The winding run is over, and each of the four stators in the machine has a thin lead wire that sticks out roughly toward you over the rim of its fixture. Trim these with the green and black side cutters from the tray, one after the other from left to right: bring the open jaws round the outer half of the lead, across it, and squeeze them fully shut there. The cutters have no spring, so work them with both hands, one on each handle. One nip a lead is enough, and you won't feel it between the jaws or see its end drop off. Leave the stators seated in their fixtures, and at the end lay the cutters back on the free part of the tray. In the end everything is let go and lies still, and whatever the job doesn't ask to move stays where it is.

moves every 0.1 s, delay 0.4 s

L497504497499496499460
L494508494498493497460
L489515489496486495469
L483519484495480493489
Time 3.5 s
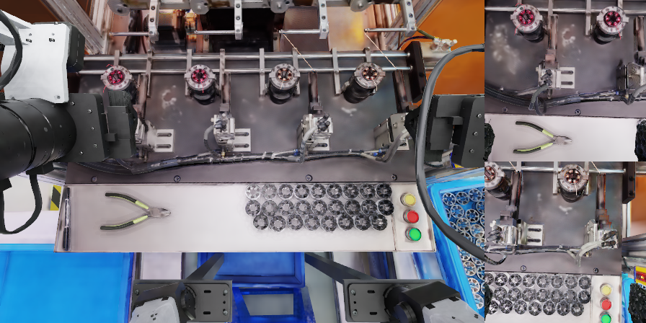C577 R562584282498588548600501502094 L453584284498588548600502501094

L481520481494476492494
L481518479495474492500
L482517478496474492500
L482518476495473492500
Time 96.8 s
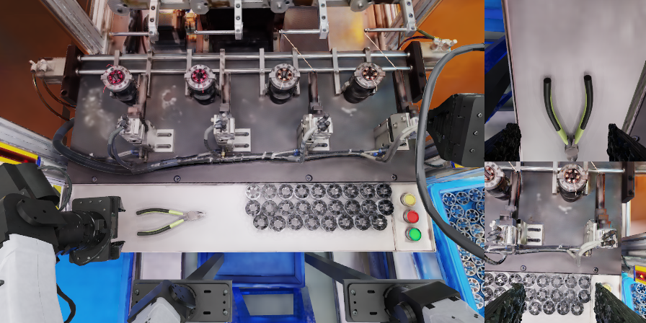C577 R562584282498588548600501501049 L438638250505600504495496600059

L507501495497500497500
L505501497498500497500
L504502498
L503502499
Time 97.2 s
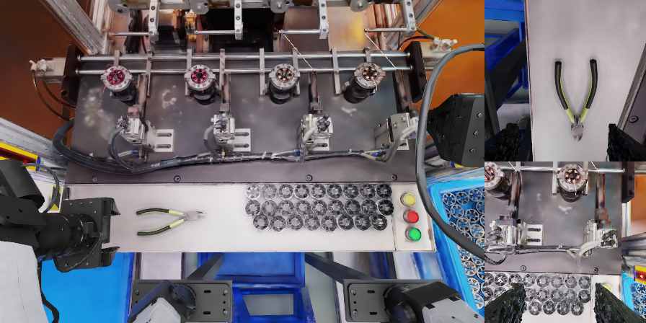C577 R562584282498588548600501501049 L440632247508600501495499600059

L503502500
L502502500
L502502500
L501502500
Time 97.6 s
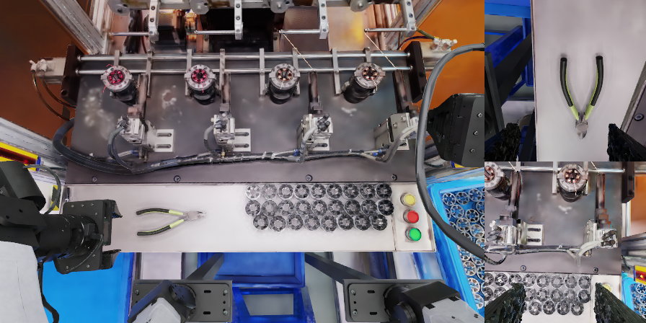C577 R562584282498588548600501501049 L441632246509600500495501600059

L501502500
hold
hold
hold
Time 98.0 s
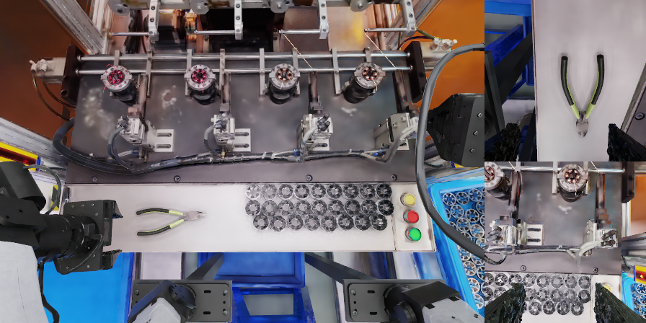C577 R562584282498588548600501501049 L441632246509600499495501600059

hold
hold
hold
hold
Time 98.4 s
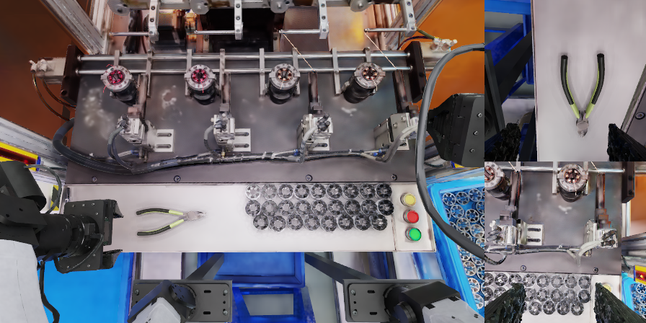C577 R562584282498588548600501501049 L441632246510599499495501600059

hold
hold
hold
hold
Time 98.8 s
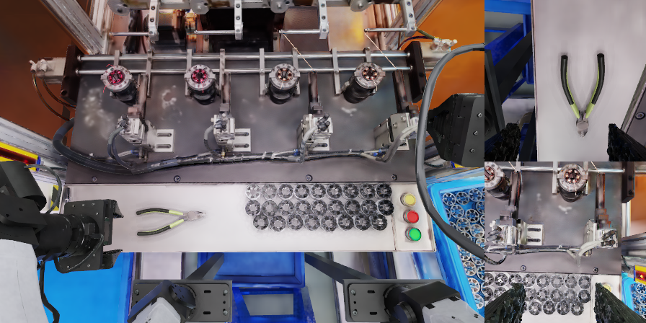C577 R562584282498588548600501501049 L441632246510599499495501600059

hold
hold
hold
hold
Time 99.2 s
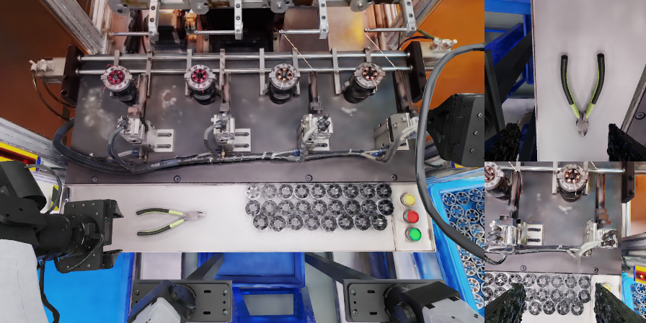C577 R562584282498588548600501501049 L441632246510599499495501600059

done
